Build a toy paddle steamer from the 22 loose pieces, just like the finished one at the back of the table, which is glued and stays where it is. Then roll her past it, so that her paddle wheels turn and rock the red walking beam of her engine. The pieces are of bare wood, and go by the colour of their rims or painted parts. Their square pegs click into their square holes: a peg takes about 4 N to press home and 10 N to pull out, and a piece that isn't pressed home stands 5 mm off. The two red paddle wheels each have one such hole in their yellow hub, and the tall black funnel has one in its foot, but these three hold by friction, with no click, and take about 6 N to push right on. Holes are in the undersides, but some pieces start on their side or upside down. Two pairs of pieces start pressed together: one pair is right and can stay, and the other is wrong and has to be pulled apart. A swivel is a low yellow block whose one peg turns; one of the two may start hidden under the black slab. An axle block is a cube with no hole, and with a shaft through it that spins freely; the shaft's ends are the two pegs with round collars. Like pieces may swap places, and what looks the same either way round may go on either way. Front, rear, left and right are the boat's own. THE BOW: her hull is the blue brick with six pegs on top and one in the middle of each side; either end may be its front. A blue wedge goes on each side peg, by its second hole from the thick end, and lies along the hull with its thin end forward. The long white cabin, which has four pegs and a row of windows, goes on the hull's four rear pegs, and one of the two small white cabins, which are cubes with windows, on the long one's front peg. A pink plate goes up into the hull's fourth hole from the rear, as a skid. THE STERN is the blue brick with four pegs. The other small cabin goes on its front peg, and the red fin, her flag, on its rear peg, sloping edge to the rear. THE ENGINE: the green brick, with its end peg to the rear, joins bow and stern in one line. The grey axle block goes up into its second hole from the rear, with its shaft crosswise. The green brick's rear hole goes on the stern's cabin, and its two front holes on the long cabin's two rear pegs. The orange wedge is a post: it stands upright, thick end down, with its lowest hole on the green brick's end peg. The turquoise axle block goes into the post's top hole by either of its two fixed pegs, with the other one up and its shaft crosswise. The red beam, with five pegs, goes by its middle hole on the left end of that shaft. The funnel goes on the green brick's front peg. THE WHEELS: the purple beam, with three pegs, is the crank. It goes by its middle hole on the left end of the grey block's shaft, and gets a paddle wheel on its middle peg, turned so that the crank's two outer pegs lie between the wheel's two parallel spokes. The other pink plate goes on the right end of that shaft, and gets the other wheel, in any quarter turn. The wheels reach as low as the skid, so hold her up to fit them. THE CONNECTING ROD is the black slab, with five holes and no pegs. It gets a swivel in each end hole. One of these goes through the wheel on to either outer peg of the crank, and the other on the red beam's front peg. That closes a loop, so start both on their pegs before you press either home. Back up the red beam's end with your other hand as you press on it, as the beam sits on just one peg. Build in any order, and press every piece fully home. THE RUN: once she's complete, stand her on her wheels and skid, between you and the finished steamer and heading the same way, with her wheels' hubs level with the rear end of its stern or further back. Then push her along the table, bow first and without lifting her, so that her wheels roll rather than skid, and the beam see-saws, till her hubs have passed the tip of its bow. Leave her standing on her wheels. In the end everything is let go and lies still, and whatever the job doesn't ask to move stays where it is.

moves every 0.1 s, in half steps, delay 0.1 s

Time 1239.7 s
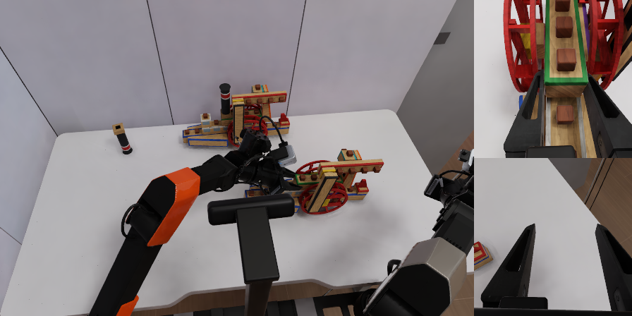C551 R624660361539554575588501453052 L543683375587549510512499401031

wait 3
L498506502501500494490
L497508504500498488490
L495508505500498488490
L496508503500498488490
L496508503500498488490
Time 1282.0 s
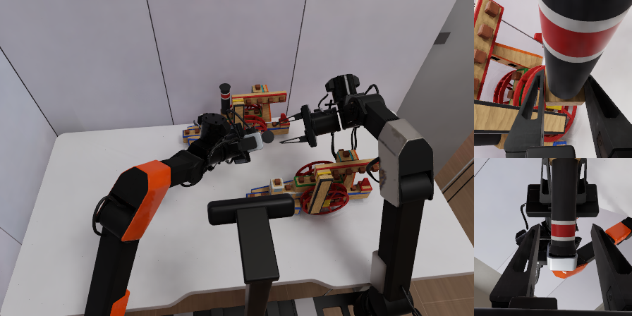C551 R526657397407537503525567430044 L516671406571535562525569432031

hold
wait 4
R524502515500508500500 L526498487489506494490
R548506531498516500500 L554496473475512491490
R586506550498526500500 L588492445457520486490
R609504559498532500500 L605494425444524485490
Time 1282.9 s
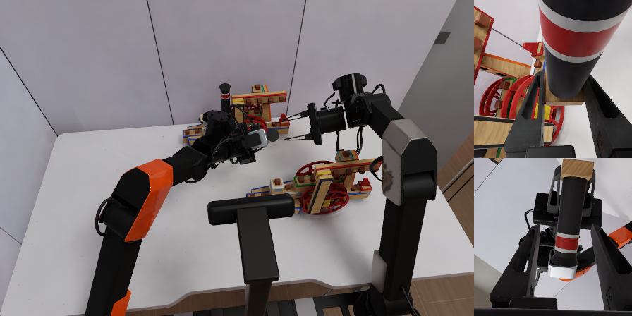C551 R532657401408537509520568429044 L522669402575539553525558422031

R626502557498536500500 L605494407437524486490
R627502549498536500500 L596498396435524489490
R606500536498530500500 L573508403446520495490
R587500526500524500500 L555518416456516498490
R555500513500514500500 L529530451474508501490
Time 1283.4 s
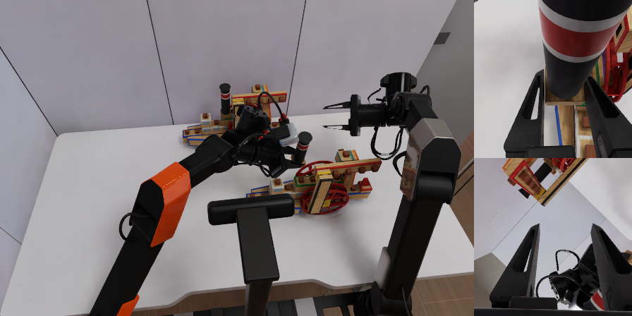C551 R560657412414537533501567426044 L543666379587547516513509401031

R535502507498510500500 L510532485494502501490
R516502502 L500518498
R506502501
L500486500
L500490500
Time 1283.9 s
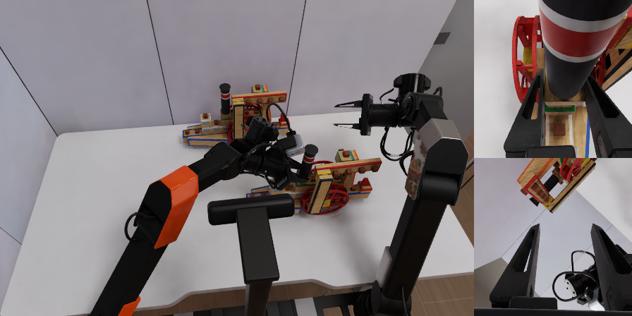C551 R566657414416538538496567426044 L546673374586550509510501401031

L500490500
L498494500
L500498500
hold
hold
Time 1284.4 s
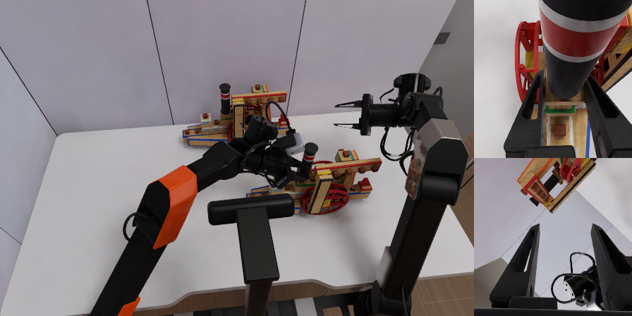C551 R566657414416538538496567426044 L546671375587549510511502401031

L495514505498500502490
L493526509497498504490
L493524509
L497514504
L500504502
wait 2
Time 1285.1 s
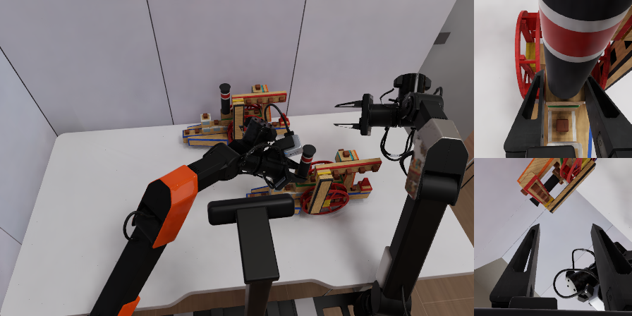C551 R566657414416538538496567426044 L545674375586550510511500401031

hold
L502504498
L505506495502502500490
L505510495
L503508496
L502508498
L500508498
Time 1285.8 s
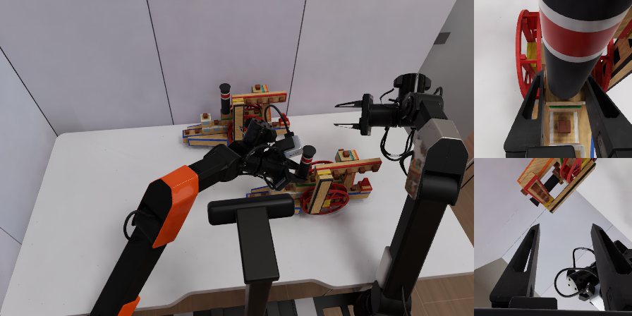C551 R566657414416538538496567426044 L545675376586550511511501401031

L500506498
L501506496
L501506496
L500506498
L500506498
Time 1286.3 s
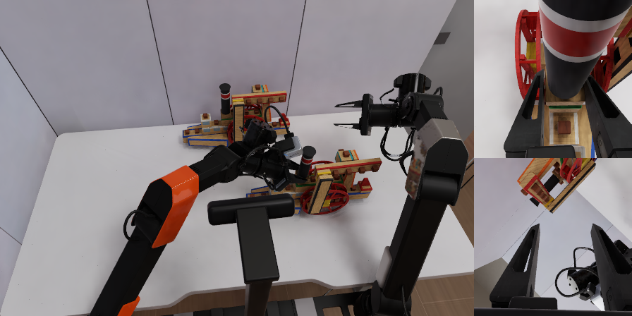C551 R566657414416538538496567426044 L545675376586550511511502401031

L500504498
hold
L499502496
L497502494496500501490
L499502494
L498500498
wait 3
L500506500
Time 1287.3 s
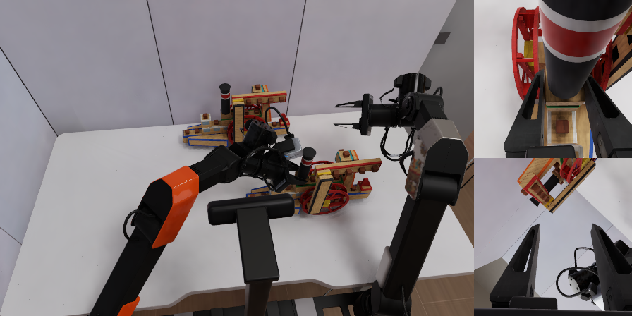C551 R566657414416538538496567426044 L545676375586550510511501401031

L501510504500500500490
L497530504497498504490
L494548501493498507490
L494540499493500505490
L496534499495500505490
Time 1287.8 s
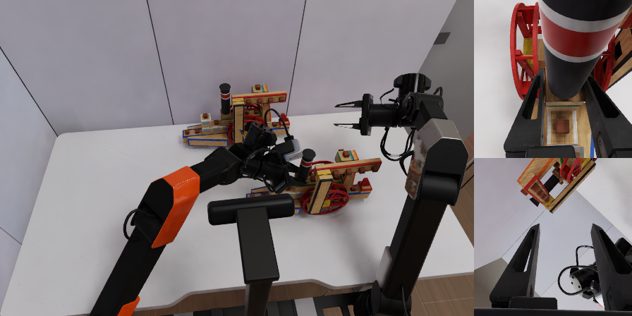C551 R566657414416538538496567426044 L545678375586550510511501401031

L496530499495500505490
L496528497495498507490
L496528497495498507490
L496528499495500505490
L496528499495500505490
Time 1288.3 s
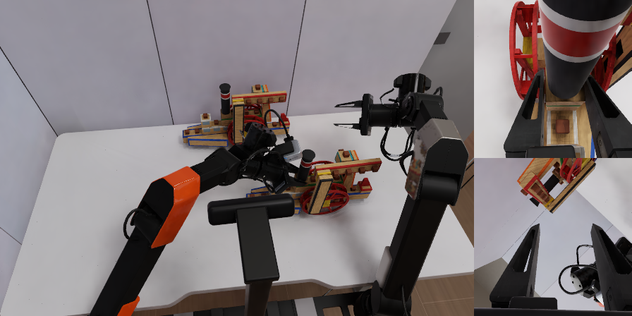C551 R566657414416538538496567426044 L545678375586550510511501401031

L496526497495500505490
L498526498495498505490
L498526498495498505490
L496526497495500505490
L496526499495500505490
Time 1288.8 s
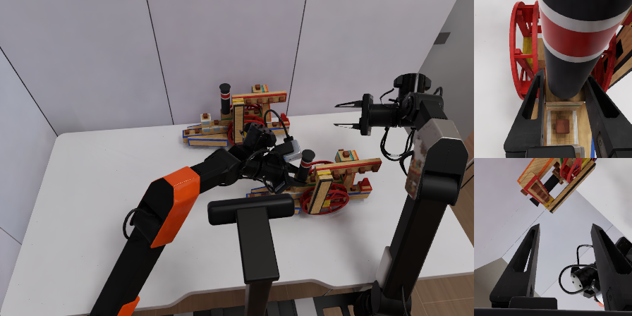C551 R566657414416538538496567426044 L545678375586550510511501401031

L498526500495500505490
L498526498495500507490
L498526498495500507490
L498524498495500505490
L498524498495500505490
L498524498495500505490
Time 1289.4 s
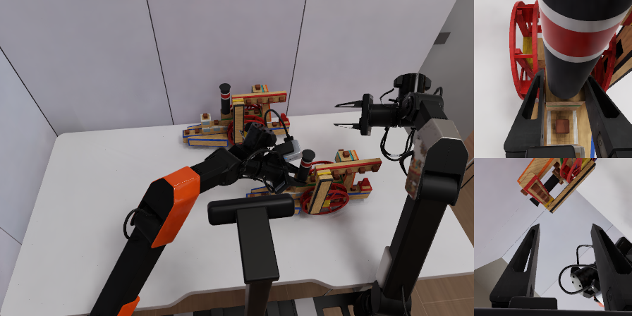C551 R566657414416538538496567426044 L545678375586550510511501401031

R500500500500500500474 L502502498500500502522
R500500500500500500474 L504482499504500497522
R500500500500500500486 L506480499504500497517
L509452505511500489500
L509448505512502487500
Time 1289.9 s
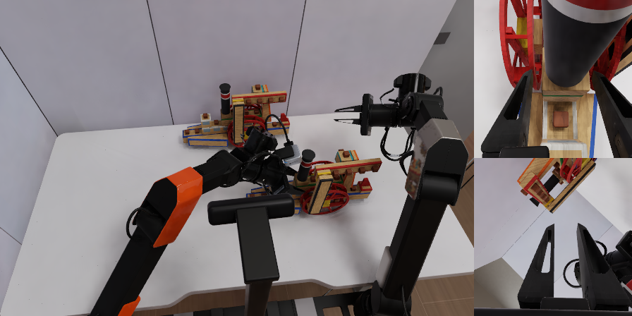C551 R566657414416538538496567426019 L544684374583555509512498401051

L509448505512502487500
R510496503513494490500 L485436504510502487500
R522490505527488479500 L459426503509502489500
R536488503542482471500 L432420513509496491500
R544492500549476464500 L420414526509490491500
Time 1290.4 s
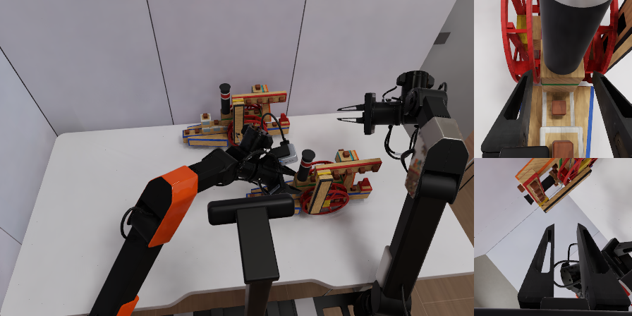C551 R569656414417541538509577437019 L540681374583555508511498401051

R549512494552470460500 L402410544511480491500
R549530494552466458500 L386410558511474491500
R549552492547464462500 L371412560509468493500
R548560488547462462500 L363412559511466493500
R546566484547460464500 L361414546511466493500
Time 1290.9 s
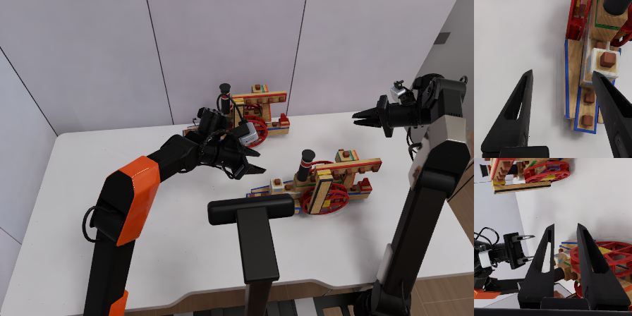C551 R580661411422551537552585492019 L514672385580555523530497405051

R543566477547458466500 L356416538511466493500
R542568473545454467500 L354418523511466495500
R540566469547452468500 L353418515511464495500
R537566464546452472500 L352420503513462496500
R534564458546450474500 L351422495512462498500
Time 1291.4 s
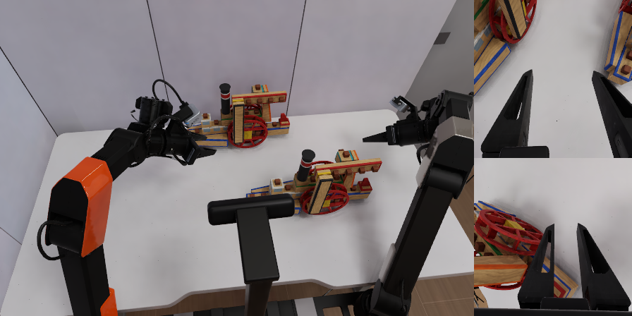C551 R591677405426559531565553554019 L480663393569556545556497417051

R530560454546448476500 L354426479512462498500
R526556453545448478500 L355428469514460498500
R523554449547446480500 L357434455514458500500
R521552446547446482500 L357436449514456502500
R517546446544448486500 L361442439514452502500
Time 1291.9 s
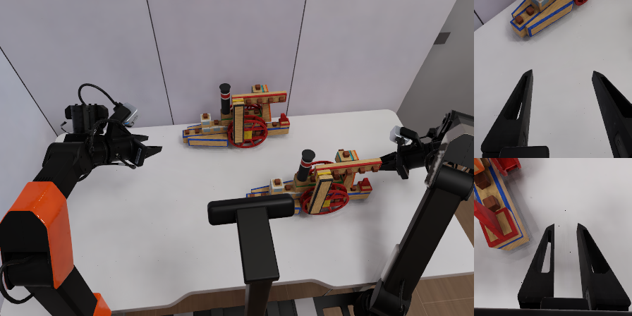C551 R598691393426564522532505595019 L445657387550558565580497440051

R513540445544448488500 L363450436514450502500
R508532455535458493500 L366458428514448504500
R505524462527468495500 L367462424513444506500
R501516476518480498500 L374470417513440506500
R500510484510490499500 L376474413513440506500
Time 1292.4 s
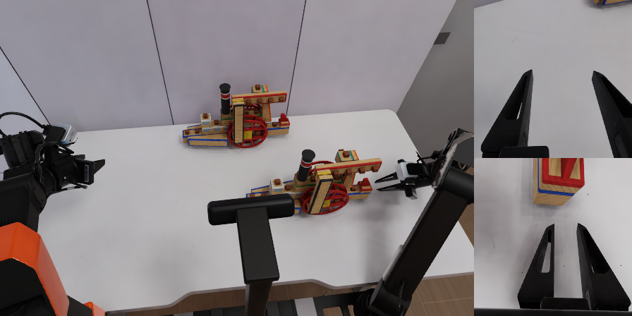C551 R601699382425564515493470595019 L411655372517558579598498481051

R501504494504494499500 L383478406513438508500
L384482402513434510500
L397486394513434512500
L404488387511434511500
L426488389511440511500
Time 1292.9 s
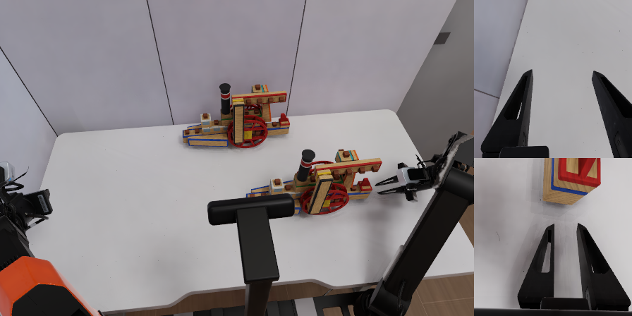C551 R601701381424564514490467594019 L383659349472558577594499535051

L441488397510444513500
L462484420508458513500
L476480440506468513500
L488476470506484513500
L497474492507496511500
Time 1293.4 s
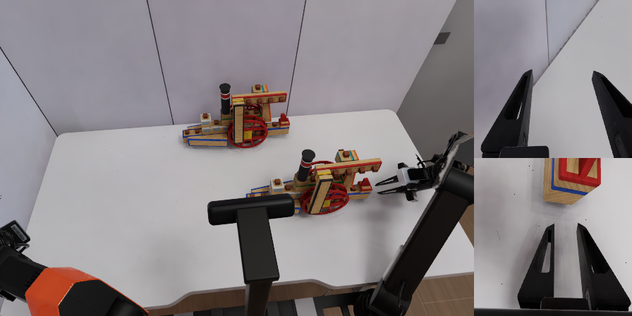C551 R601700381424564514490467594019 L371662329445556561574499567051

L500472500505500511500
L500472502505500511500
L499472504505502511500
L499474504505502509500
L500480502503500506500
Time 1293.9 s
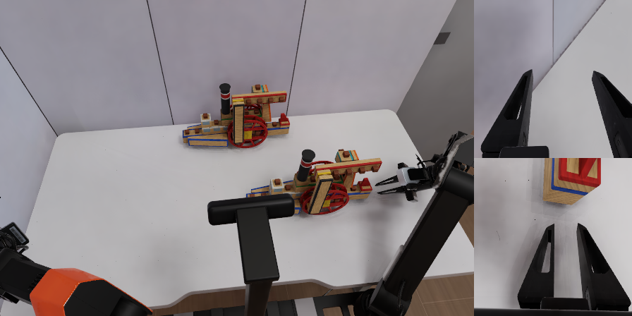C551 R601700381424564514490467594019 L371661328443555561573500568051

L500488502
L500492502
hold
hold
hold
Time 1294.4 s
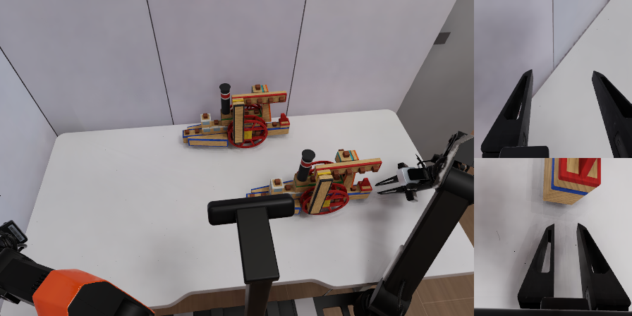C551 R601700381424564514490467594019 L371659329441552562573501568051

hold
R488500498502502502500
R474500497
R469498494
R472494496
R478496497
R480496497
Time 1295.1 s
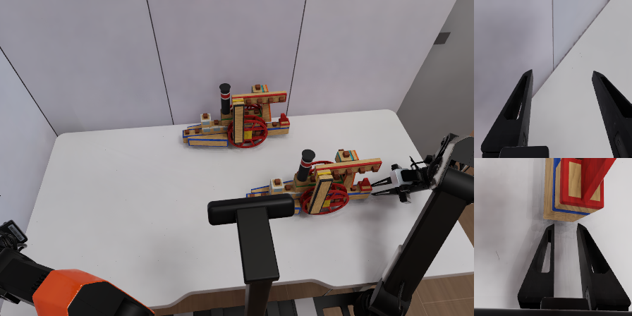C551 R596701380424563514491467594019 L371659329441552562573501568051

R476496497
R472496496
R456496494
R448496493
R442494492
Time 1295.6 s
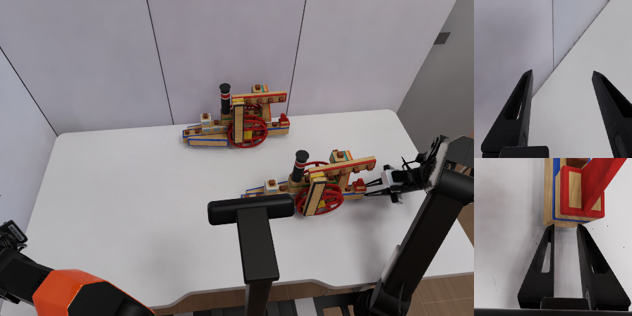C551 R589702380424564515491467594019 L371659329441552562573501568051

R445494491
R445494491
R445494491
R445492491
R445492491
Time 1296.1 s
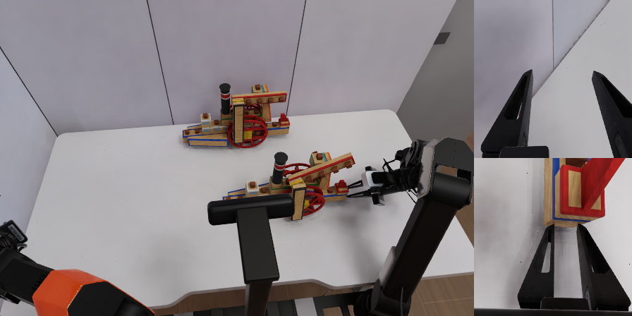C551 R577702379424564514491468594019 L371659329441552562573501568051

R445494491
R445494491
R445494491
R447494491
R447496491
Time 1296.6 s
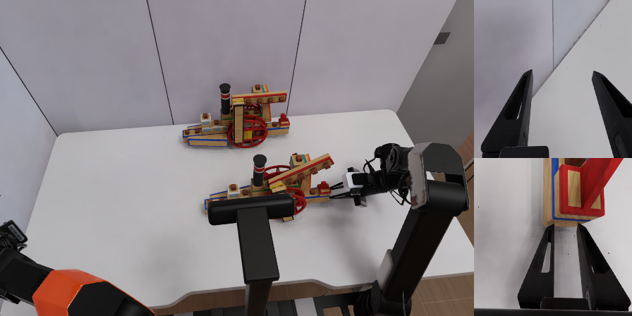C551 R564701378424564515491468594019 L371659329441552562573501568051

R447496491
R445496489
R445494489
R445494489
R445494491
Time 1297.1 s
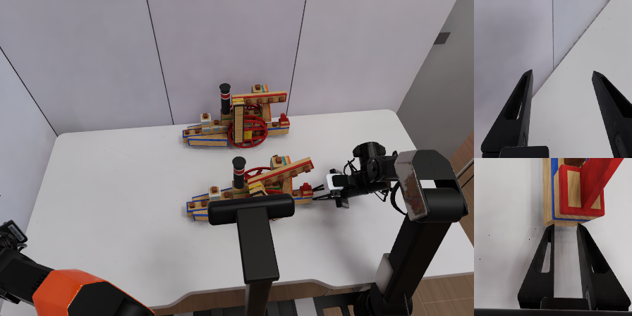C551 R552702376425564515492468594019 L371659329441552562573501568051

R455494492
R465494491
R477496493
R481496493
R488496496
